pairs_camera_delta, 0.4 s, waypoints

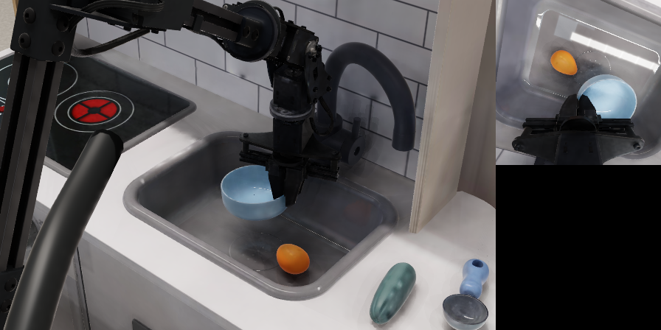R 39 26 804, -1 82 57, -94 -20 28, 4. Camera 548, 0 -82 -58

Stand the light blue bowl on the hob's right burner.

position x=-1 y=-22 z=-12 rotation rx=+0.0 ry=+0.7 rz=+0.9 grip=-4
